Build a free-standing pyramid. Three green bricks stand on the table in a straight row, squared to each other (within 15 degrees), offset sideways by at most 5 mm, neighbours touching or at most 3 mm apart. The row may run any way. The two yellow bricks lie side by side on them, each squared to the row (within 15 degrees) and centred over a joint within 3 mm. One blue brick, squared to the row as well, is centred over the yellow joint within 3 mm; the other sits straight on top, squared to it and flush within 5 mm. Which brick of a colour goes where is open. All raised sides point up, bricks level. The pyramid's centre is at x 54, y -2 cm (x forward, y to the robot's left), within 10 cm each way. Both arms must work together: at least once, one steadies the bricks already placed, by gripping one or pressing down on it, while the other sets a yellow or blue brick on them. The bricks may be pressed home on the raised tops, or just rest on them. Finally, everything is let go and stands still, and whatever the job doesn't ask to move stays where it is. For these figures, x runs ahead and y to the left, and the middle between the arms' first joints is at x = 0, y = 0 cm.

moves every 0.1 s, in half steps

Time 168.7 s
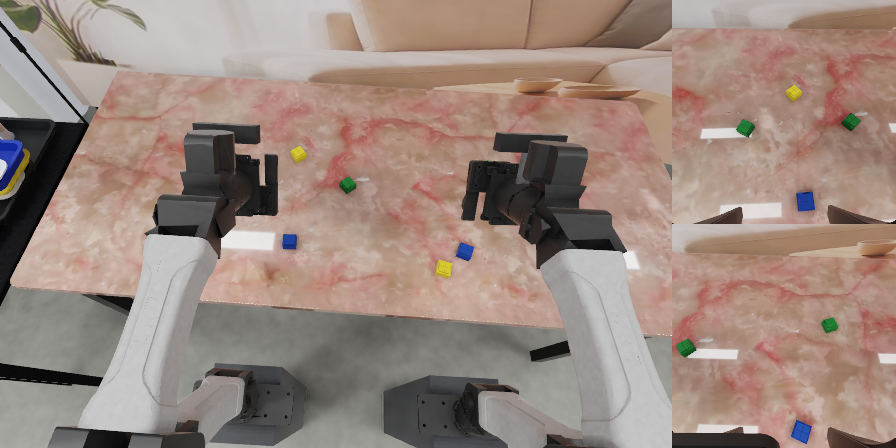C562 R570644340501570571600502496074 L463646339511565575599493491074

R515516521498498500500 L517514515500510500500
R530530541 L533530530500520500500
R543548558494496500495 L544548538496526500495
R541566560488492503495 L554570536490534500495
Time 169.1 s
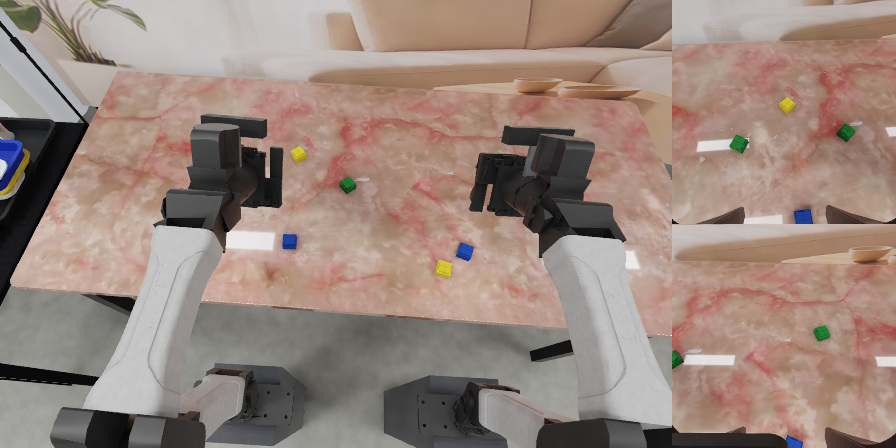C562 R576647346503569572600502494069 L466646345516561578599493485069

R535564556488488503500 L553574530490534500500
R533556559492486502500 L555576527490534500500
R535552562496484504500 L557584525488536501500
R535552560498484504500 L557588523488534501500
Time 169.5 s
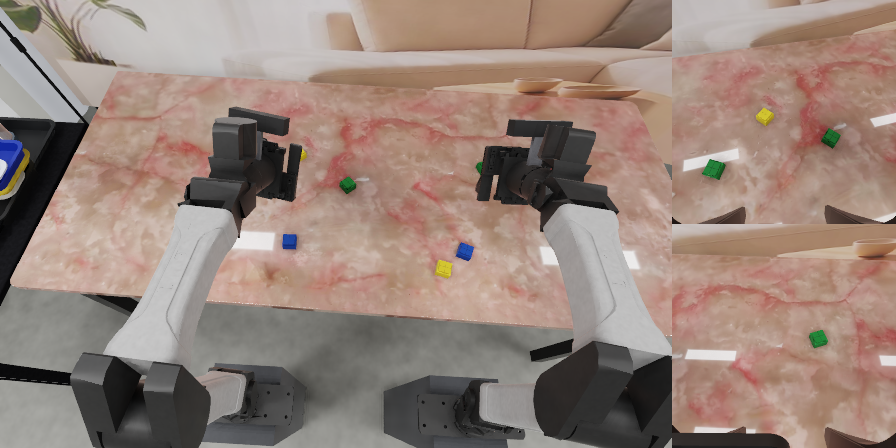C562 R582653355500571571600502497070 L473651353527559576596493471069

R535560558496484504495 L557590521488534503495
R533562559498482502495 L557588521490536502495
R531560559500482502500 L555586521490536502500
R533562557500482502500 L555588521492534500500
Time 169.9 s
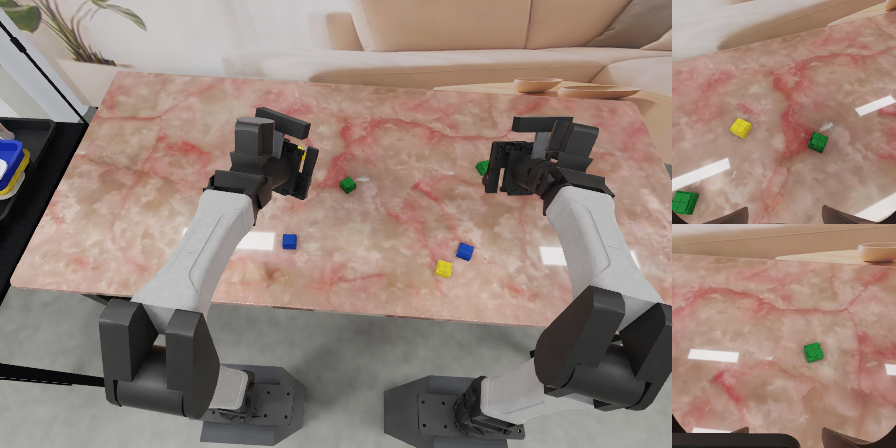C562 R590661366496569572600503503065 L481660361539559571589494455064

R535562558500480502500 L557582525496534500500
R535560556502480502500 L557576523496534500500
R535564556504480502500 L557578521496534500500
R535566558504480502500 L559572527500534500500
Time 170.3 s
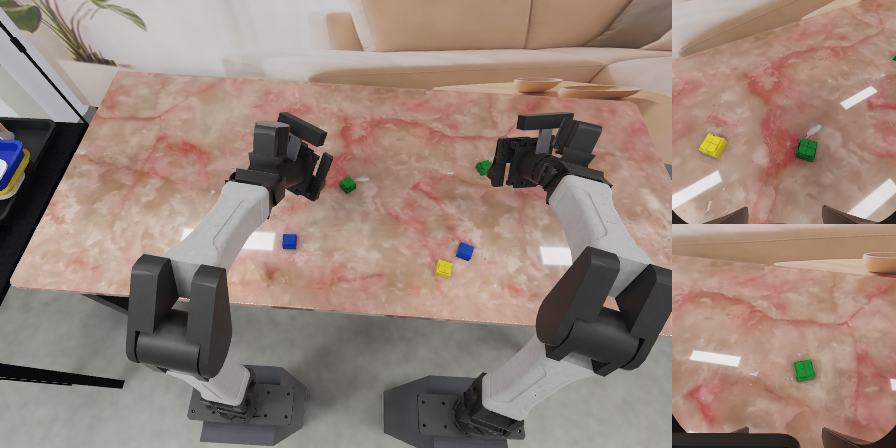C562 R596667374491567574600503509065 L488669366548558565583494444064

R533566557504480502500 L558562531504534498500
R528568553504480500500 L558556531504534498500
R524566549504480500500 L551554528504530498500
R520564543504482500500 L547550522504528498500
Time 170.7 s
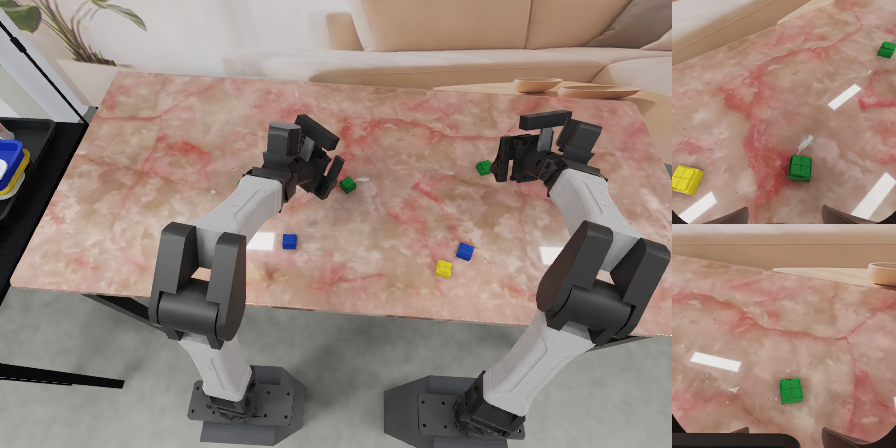C562 R602675385486562577598501518065 L496678373559554560573497432064

R516558535504484502500 L541546514502524500500
R509550522500486502500 L530538507500518500500
R503548516498488502500 L526534505500514500500
R499546514498490502500 L522534503498512500500
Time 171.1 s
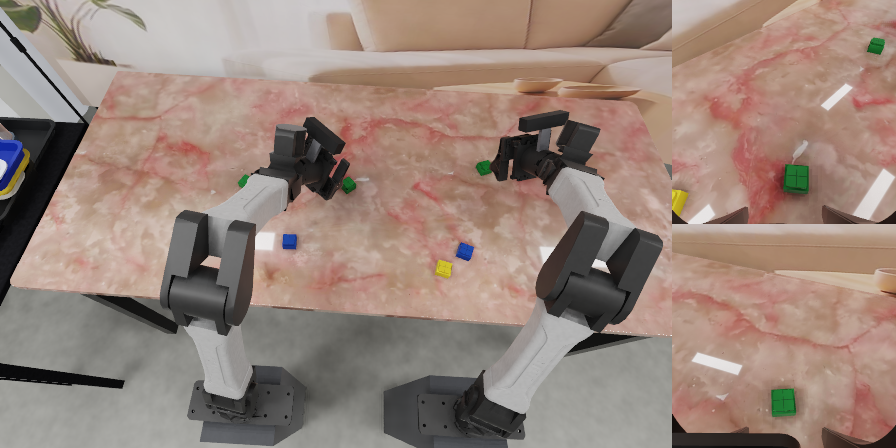C562 R604678389482560578597500522065 L499681376563553557568498427064

R497550514496492502500 L522534503496510500500
R496552510496492502500 L520536501496510500500
R496552510496492502500 L520534501496508500500
R496550510494492504500 L518534501496508500500
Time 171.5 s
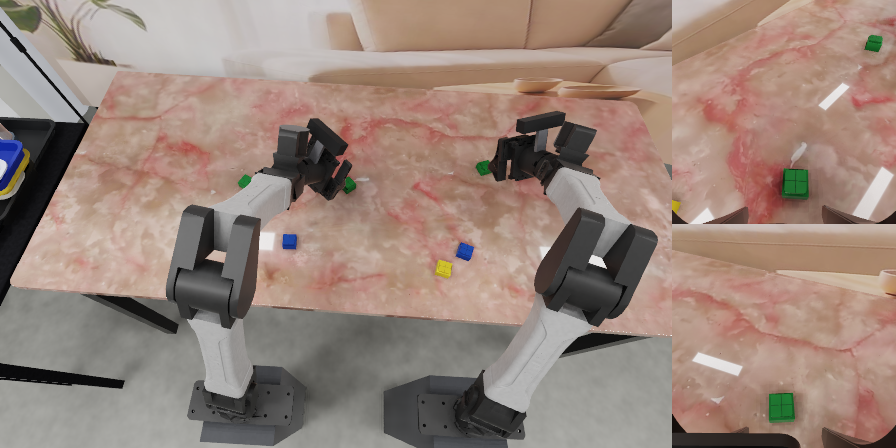C562 R604680391481560578597499524065 L501683377564553555566498425064

R496550510494494504500 L518534501496508500500
R494546506494494502500 L516532499496508500500
R494544502494494502500 L514528497496508500500
R496540500494496502500 L512524495496506500500
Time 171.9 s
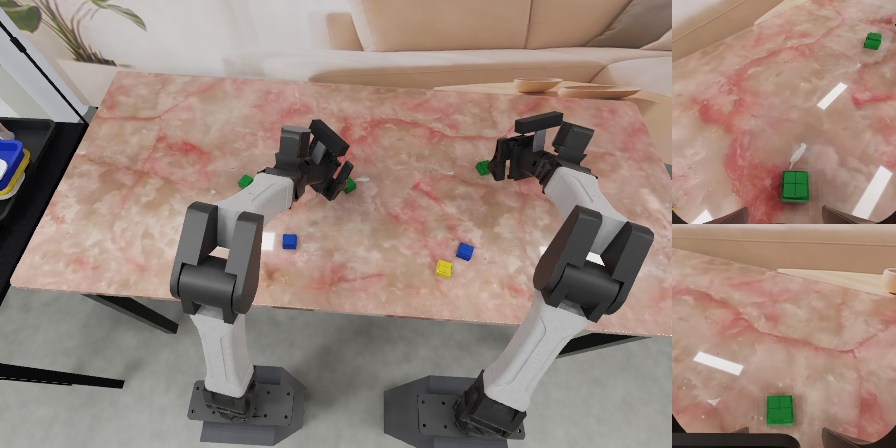C562 R604682392480560578597499525065 L501685377565553554565498424064

R496536500496496504500 L512522495496506500500
R494536500494496504500 L512522495496504500500
R494538498494496504500 L510522496496504500500
R494536496494496502500 L508522494
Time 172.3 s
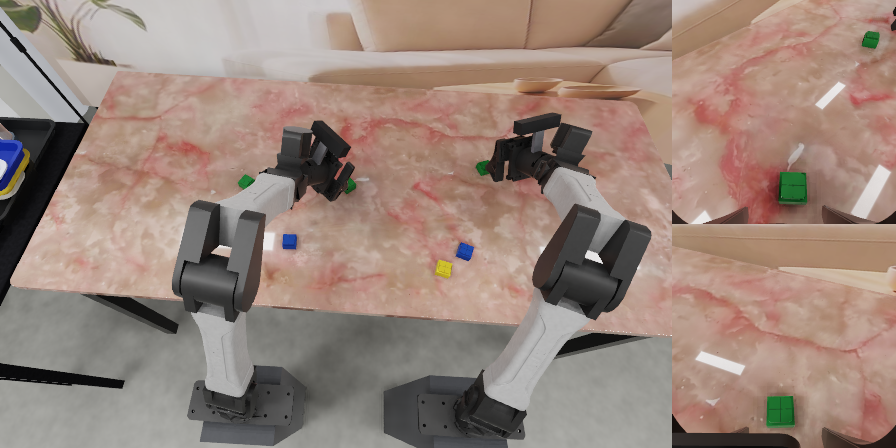C562 R604684393479560577596500527065 L502686377566553553564497423064

R496524496 L504514496
R498510496 L502506498
R498504498
hold
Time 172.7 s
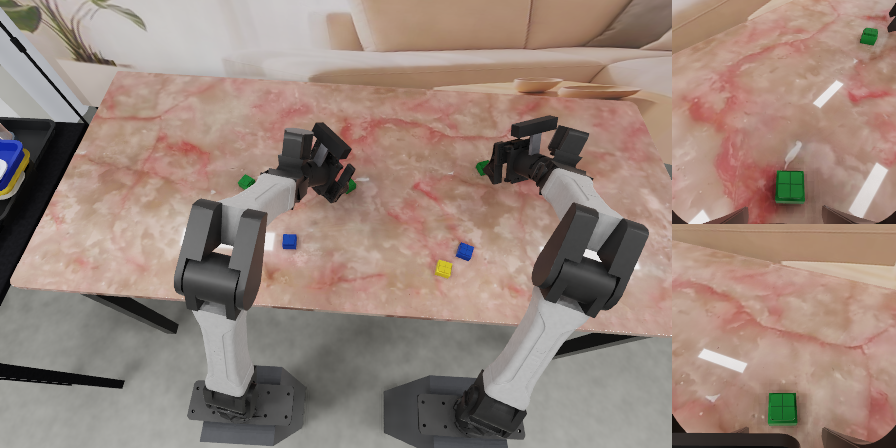C562 R603686393478560576596501528065 L503687377566553552563497423064

R500504498
R500504498
hold
R500504498
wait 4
L511494516502502500500
L521488531506504498500
L527504529504504500500
L527524515498504500500
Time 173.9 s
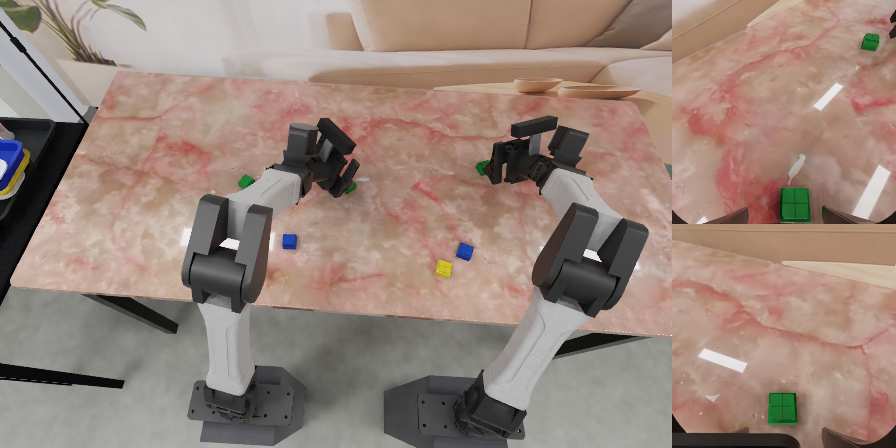C562 R603686393477561576596501528065 L506688381568552552562498422064

L520538505494504502500
L514542501492502502500
L506532500494502502500
L502524500494500502500
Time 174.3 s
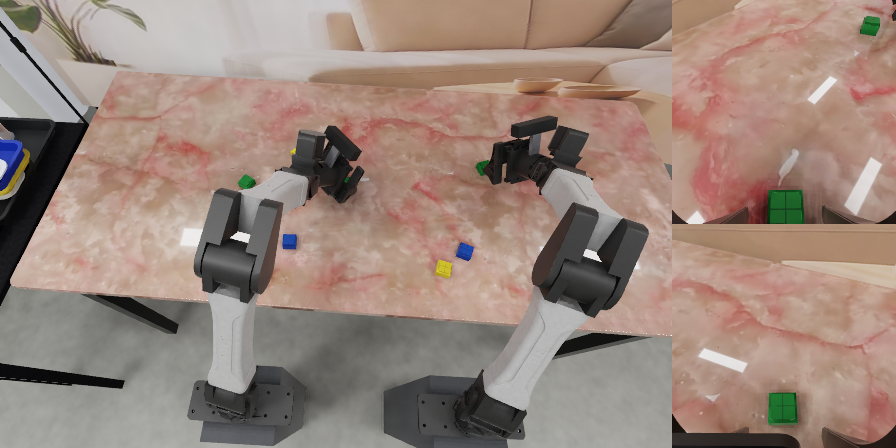C562 R603686392477561576596501528065 L509695380568555548561495421064

L500512502
hold
hold
hold
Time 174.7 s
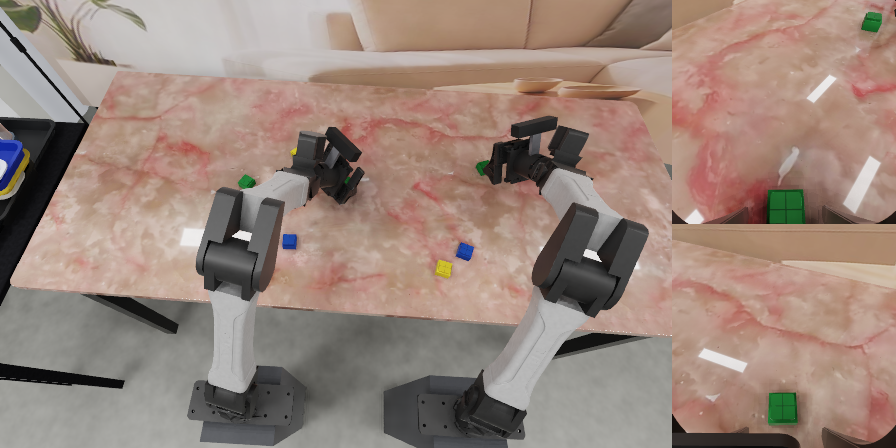C562 R603686392477561576596501528065 L509696380568556548560495421064

hold
hold
L500500498500500500495
L500502498500500500495
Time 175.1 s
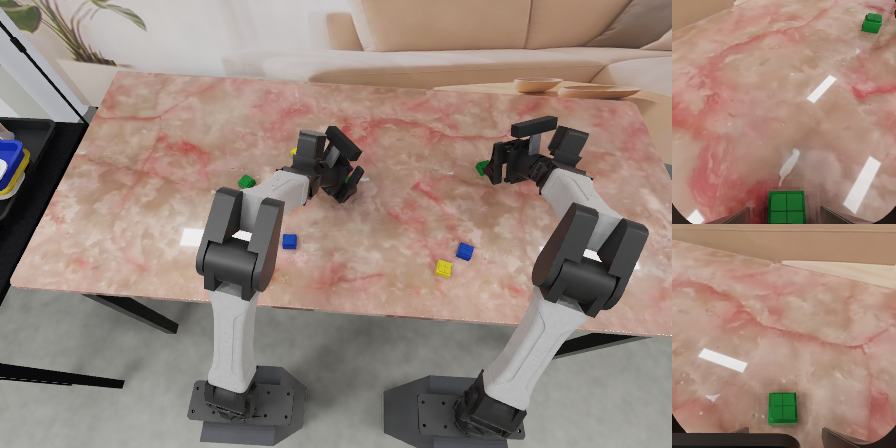C562 R603686392477561576596501528065 L509696381568556548560495421059

L500502498500500500490
L500502498500500500490
L500502498500500500490
L498502498500500500490
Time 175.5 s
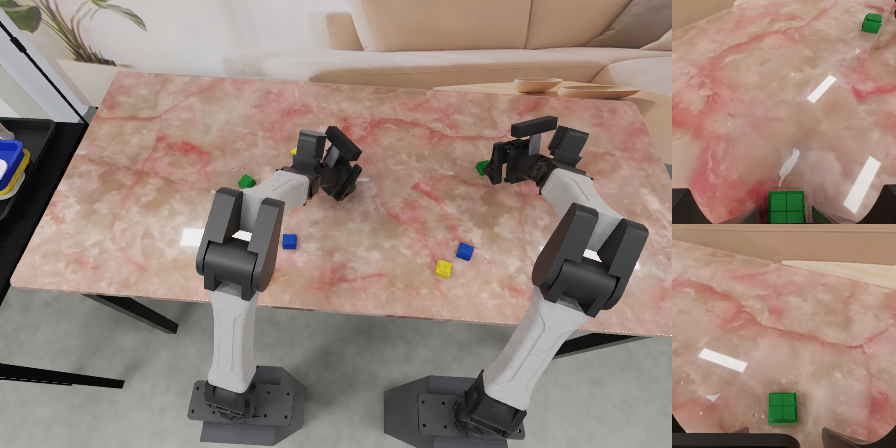C562 R603686392477561576596501528065 L509696381568556548560495421041

L498502498500500500490
L500502498500500500490
L500502498500500500495
L500502498500500500490
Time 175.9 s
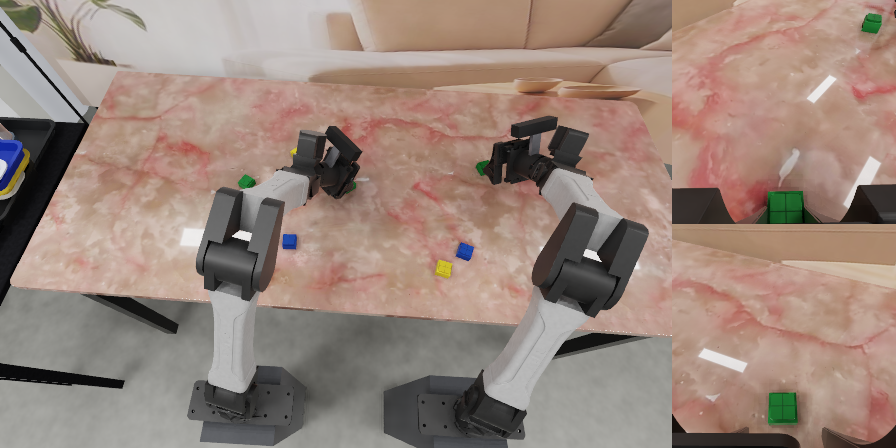C562 R603686392477561576596501528065 L509696381568556548560495421030

L498502498500500500495
L498502498500500500495
L498474498504502500495
L498448498510504500505
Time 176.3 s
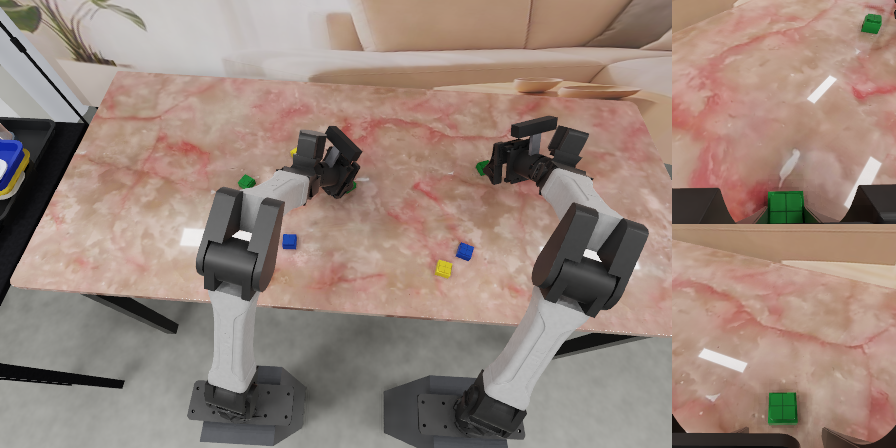C562 R603686392477561576596501528065 L509696381568556548560495420029

L500432496512518503500
L500420492514532507500
L499414488518542505500
L501410488522548503500
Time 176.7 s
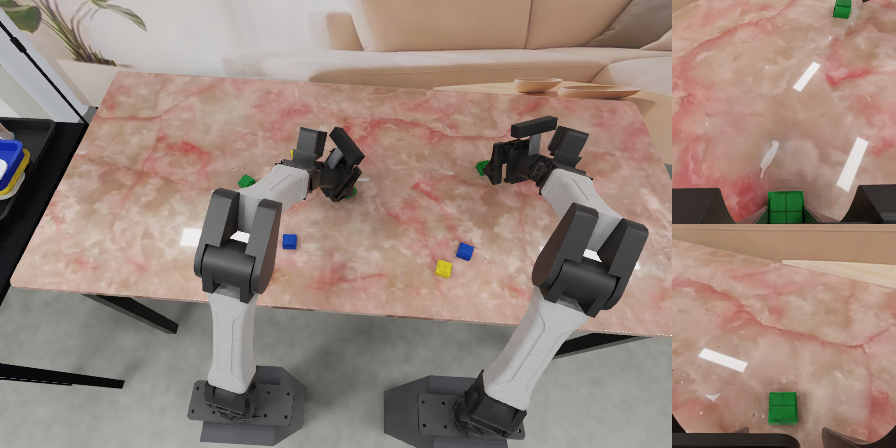C562 R603686392477561576596501528065 L509694375571561535548494412030

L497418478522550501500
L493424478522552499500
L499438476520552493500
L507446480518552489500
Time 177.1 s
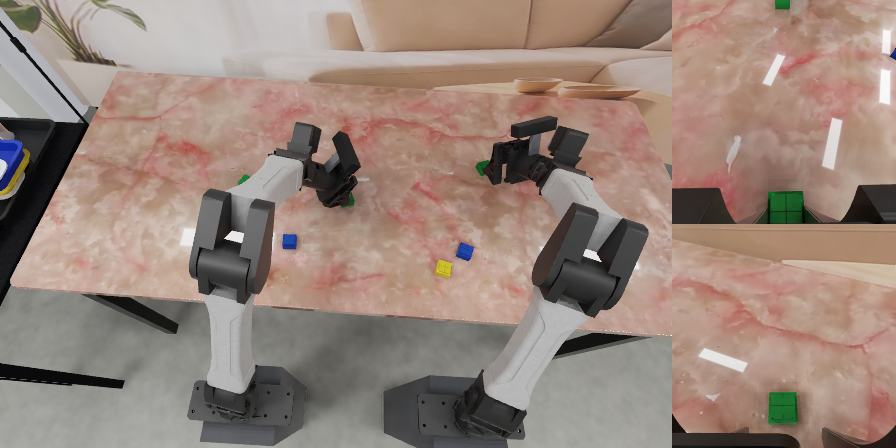C562 R603687392477561576596501528065 L508691367577562514524492403024

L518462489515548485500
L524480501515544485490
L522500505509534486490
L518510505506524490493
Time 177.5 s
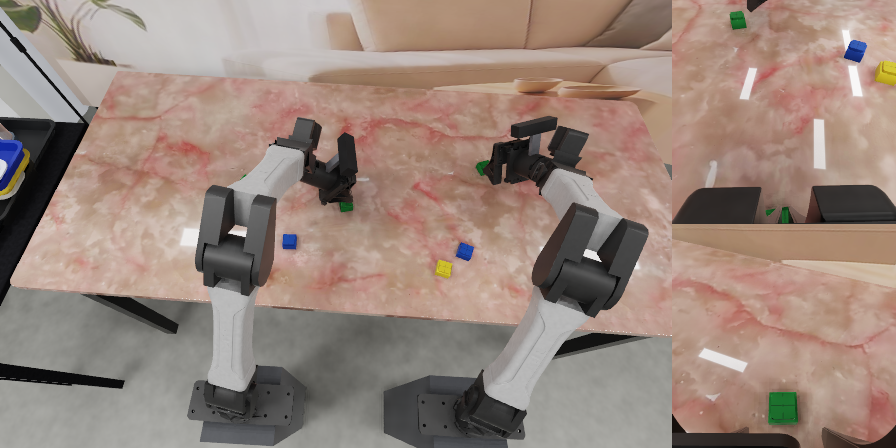C562 R603687392477561576596501528065 L511690365582558499503493400009

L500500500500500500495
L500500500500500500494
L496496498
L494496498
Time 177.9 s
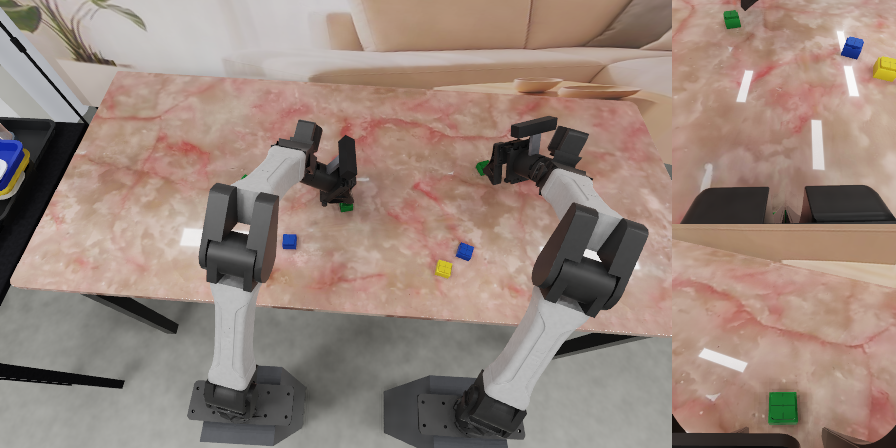C562 R603687392477561576596501528065 L511692365582557498502494400001

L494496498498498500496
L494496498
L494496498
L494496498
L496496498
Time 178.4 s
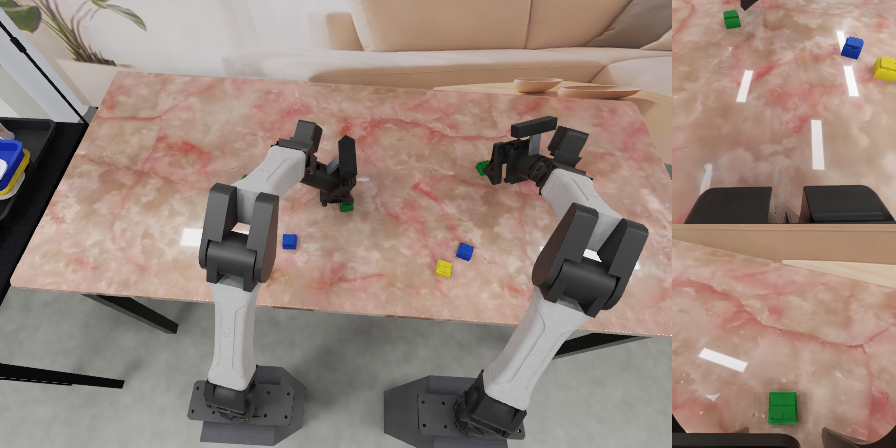C562 R603687392477561576596501528065 L511692365582557498502494400000

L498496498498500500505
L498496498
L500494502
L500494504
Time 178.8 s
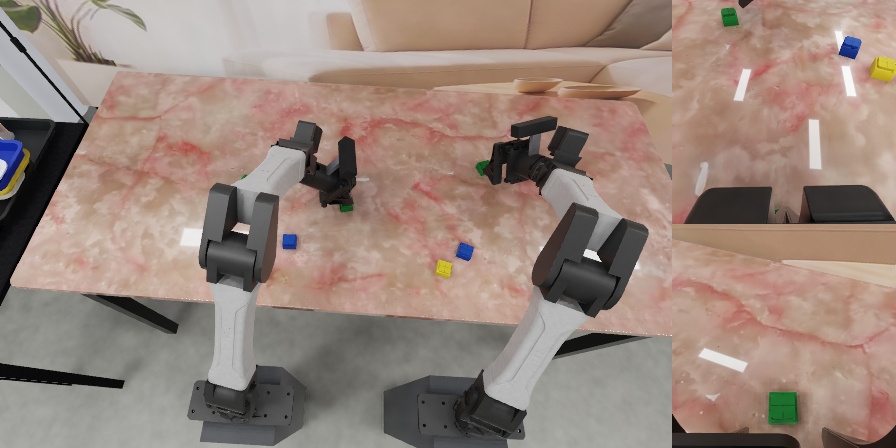C562 R603687392477561576596501528065 L511692364582557497502492400000

L500494504
L498452504512500497526
L496408504522498495526
L472392503526490495540
L448390504528480493523
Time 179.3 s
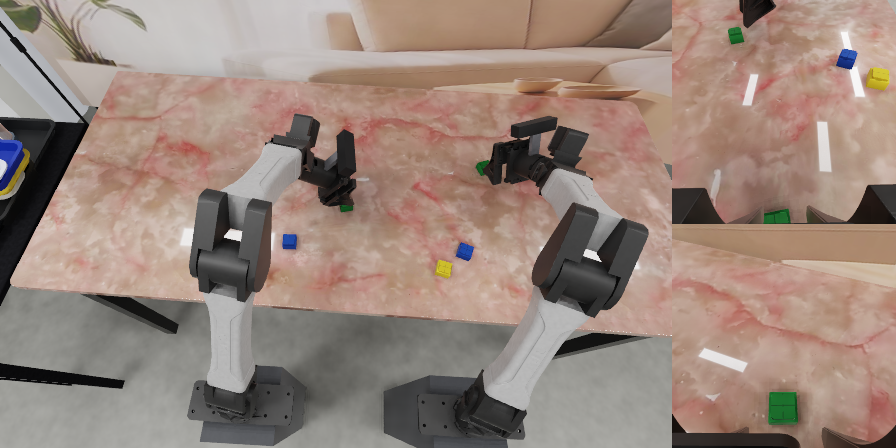C562 R603687392477561576596501528065 L511685364583556501502498400037

L432444507514470495525
L430500501498468496509
L442538493486470499505
L457540488486478501500
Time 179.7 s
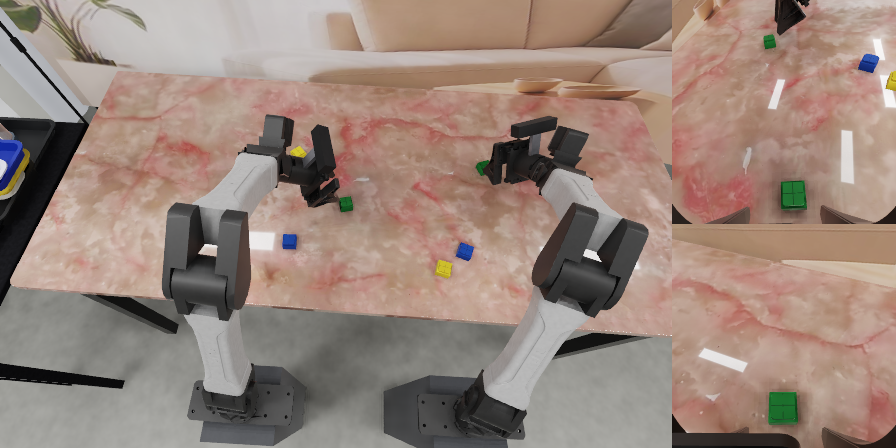C562 R603687392477561576596501528065 L500680366583553517517505402061

L480526493490484500500
L494516500496490500500
L502516500496494502500
L504520498494494502500
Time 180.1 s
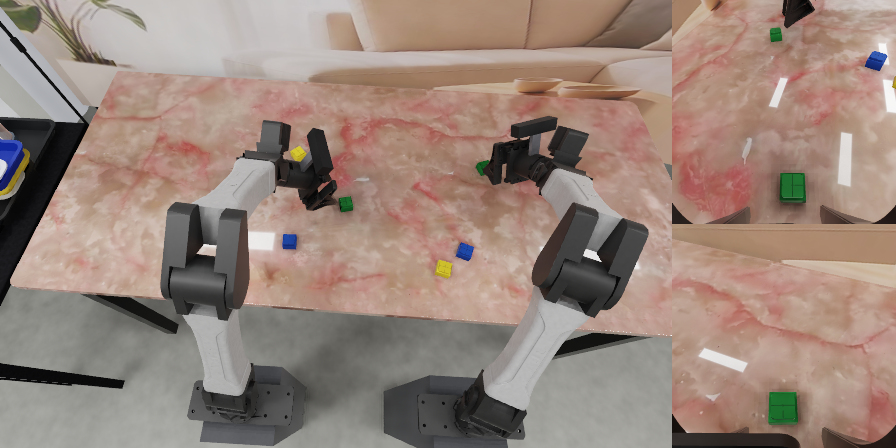C562 R603687392477561576596501528065 L499682366583552519521503402061

L502526498494496502500
L502530498494496502500
L504538496492496502500
L506542496490496502500
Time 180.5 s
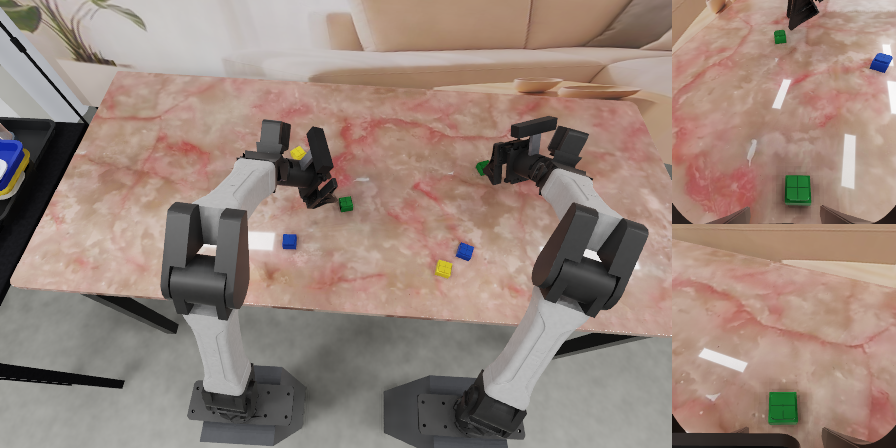C562 R603687392477561576596501528065 L499682367583551521522504403061

L506542492488498505500
L506538490490498504500
L502530492492498504500
L502526492494498504500
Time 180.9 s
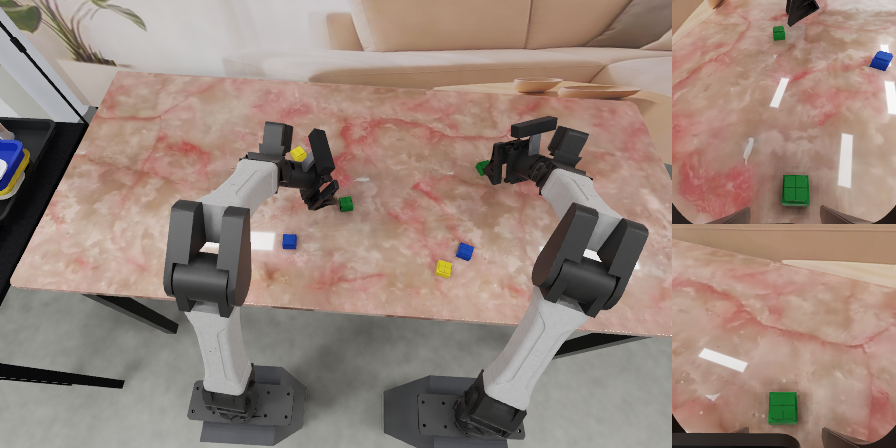C562 R603687392477561576596501528065 L500683367583552520522502403061

L500526492494498504500
L500526492494498504500
L502524494494498502500
L500520496
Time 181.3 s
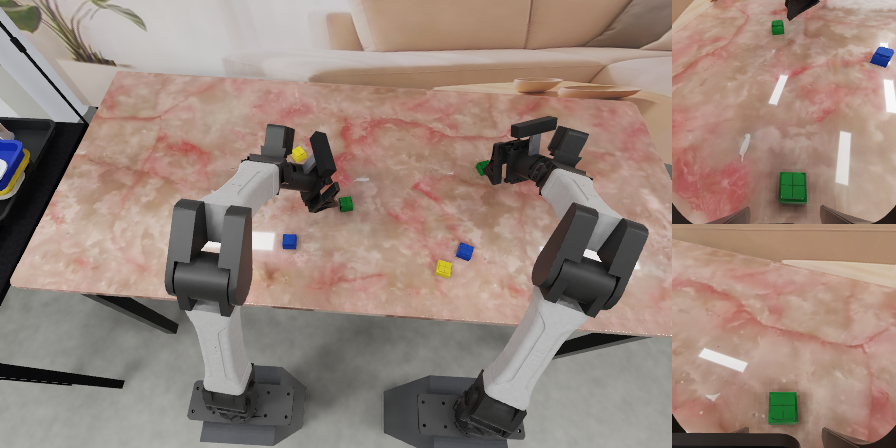C562 R603687392477561576596501528065 L500686366582554519523501403061

L500510498
hold
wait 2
L512498509502502500500
L525496519504506500500
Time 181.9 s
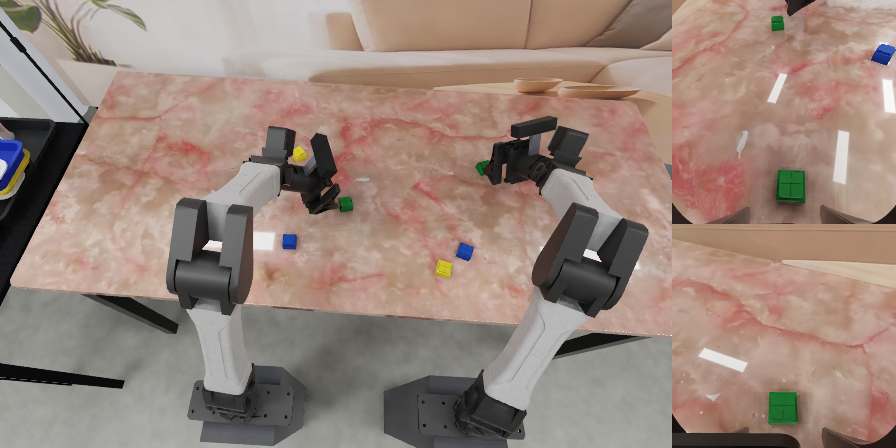C562 R603687392477561576596501528065 L501688366582554519523499403061

L533510517502508500500
L533514517500508500500
L527516515500506500500
L521514515500504500500
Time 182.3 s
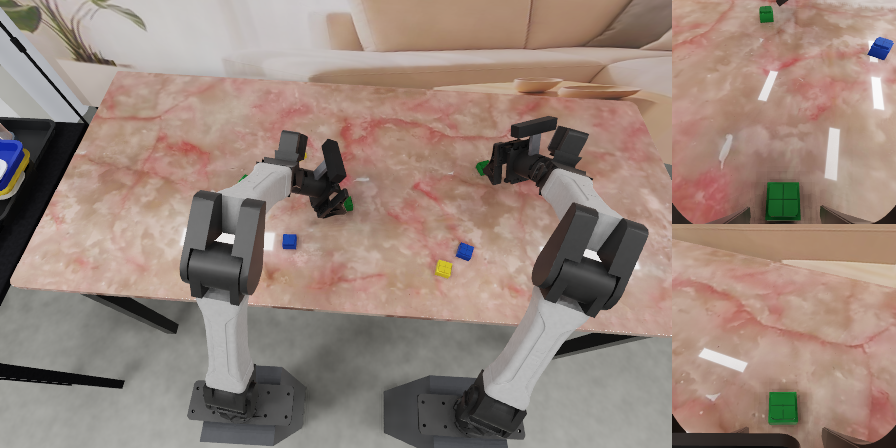C562 R603687392477561576596501528065 L505693365582555514519496402061

L515510513500504500500
L513506513
L509494518
L507488518
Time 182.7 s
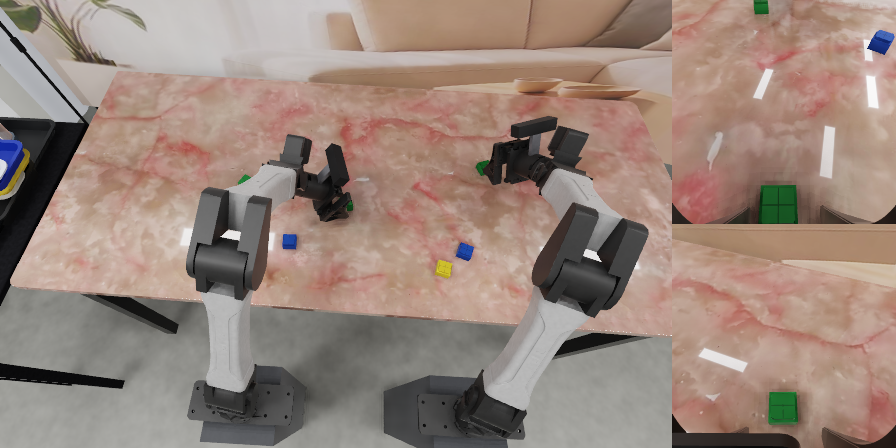C562 R603687392477561576596501528065 L507697365582556511518493402061

L505486516
L505486516
L505486516
L503486516
L503486516504500500495
L503488512502500500495
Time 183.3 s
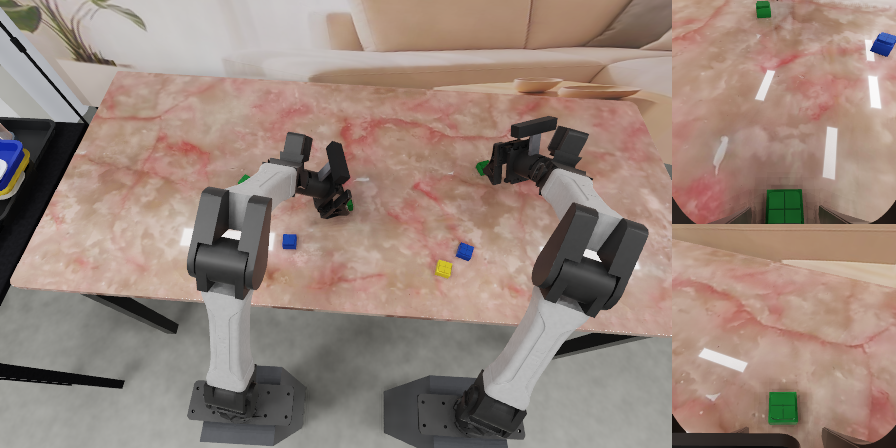C562 R603687392477561576596501528065 L507696366582556512518495402059

L500494504500500500490
L500500498498500500490
L500504494498500500495
L500504496498500500490
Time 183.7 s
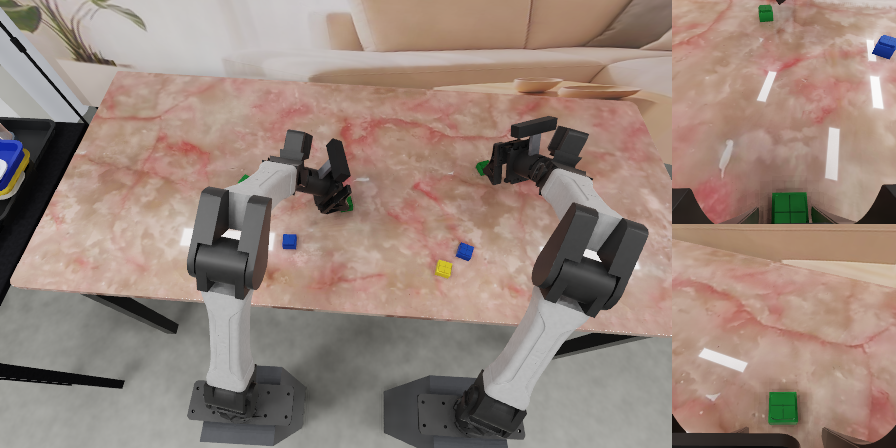C562 R603687392477561576596501528065 L507695367582555513518496402042

L500504496498500500490
L500502496498500500490
L500504496498500500490
L500502498498500500490
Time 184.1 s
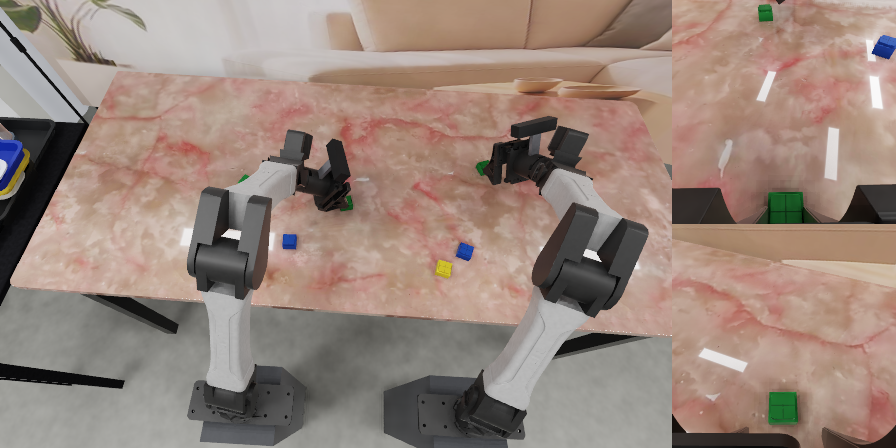C562 R603687392477561576596501528065 L507695367582555512518496402029

L500502498498500500490
L500502498500500500495
L500502498500500500495
L500464498506506500495
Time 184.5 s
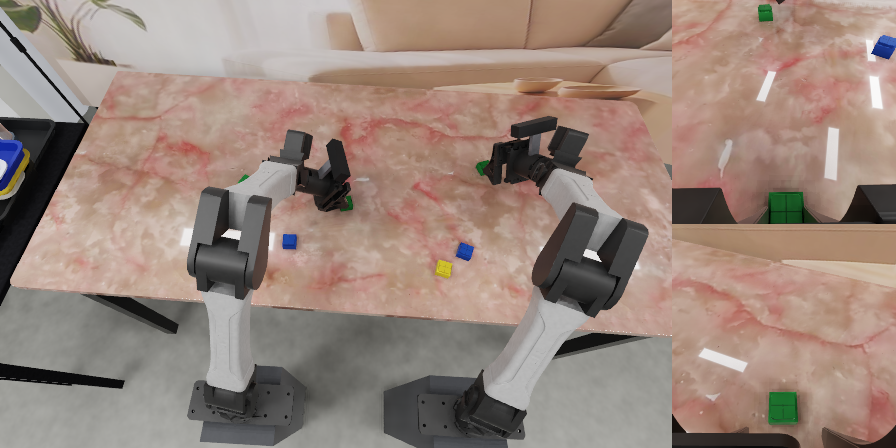C562 R603687392477561576596501528065 L507695367582556512518495402029

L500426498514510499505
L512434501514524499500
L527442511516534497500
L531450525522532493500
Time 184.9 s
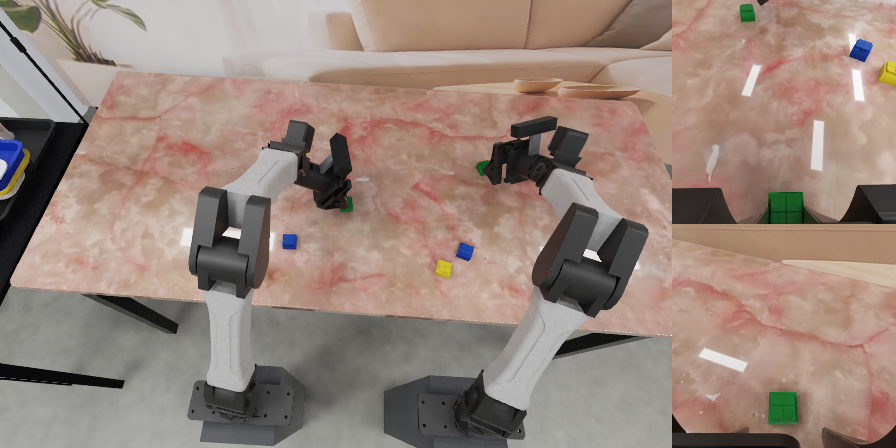C562 R603687392477561576596501528065 L508689365582558503509492401024

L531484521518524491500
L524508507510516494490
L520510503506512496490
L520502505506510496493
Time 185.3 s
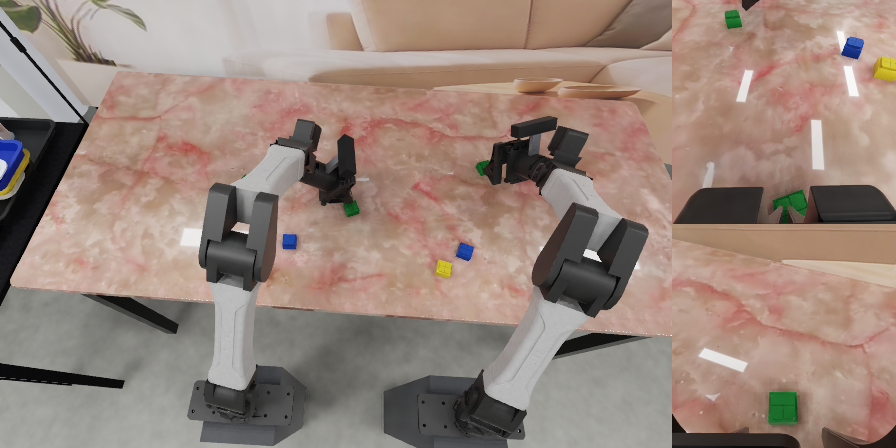C562 R603687392477561576596501528065 L511692365582557497501493400008

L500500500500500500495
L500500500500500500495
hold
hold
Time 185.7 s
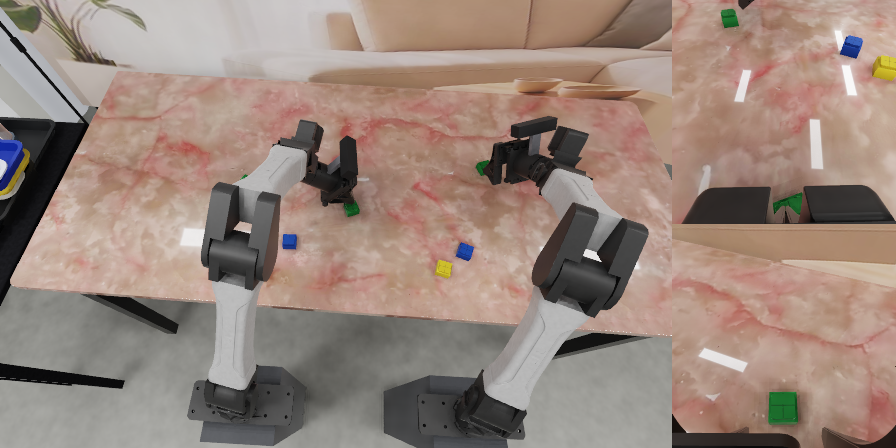C562 R603687392477561576596501528065 L512693365582557497501493400001

hold
hold
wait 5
L496460500510500498520
L494422500518500495520
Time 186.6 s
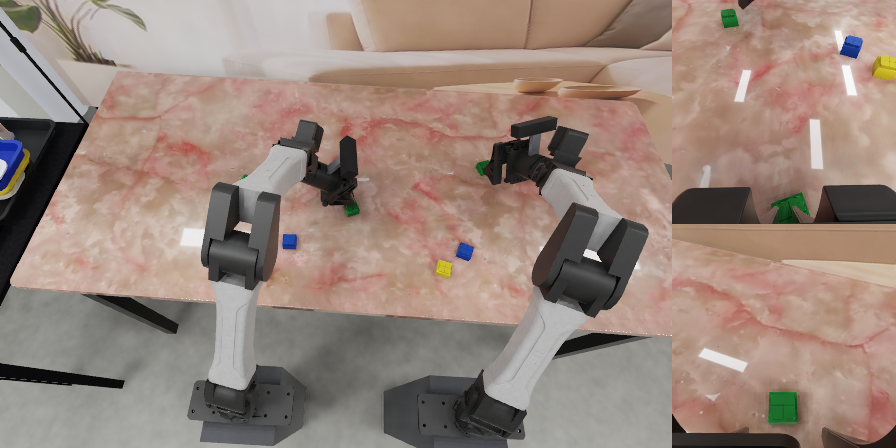C562 R603687392477561576596501528065 L511692365582557497501493400018

L486406497520492495529
L480394495524486495518
L466424492518474495531
L451462484508462498518
